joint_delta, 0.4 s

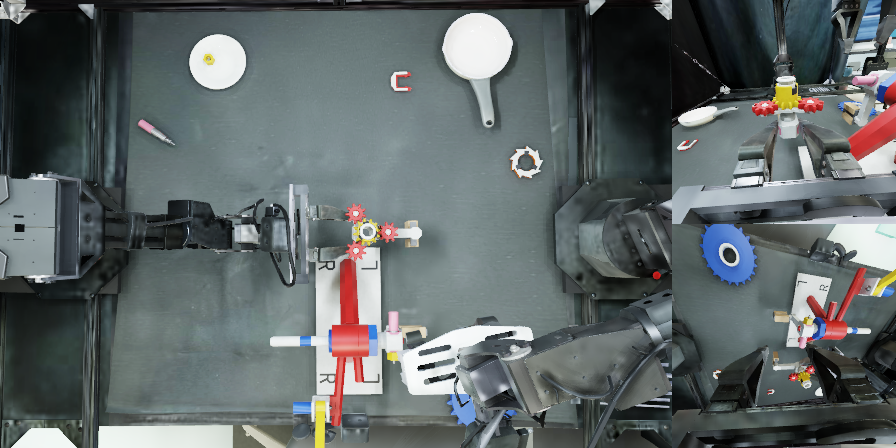R joints 22 -6 10 1 75 -76, -137 -128 210, -7 15 -99, -15 98 16, 57. L joints 1 26 44 0 -72 0, 7 -35 104, 0 -100 1, -100 0 0, 28. Camera -21 -3 832, 6 1 -100, 0 -100 -1

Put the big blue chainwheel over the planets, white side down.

R585483568495455482501 L500500500500500500472
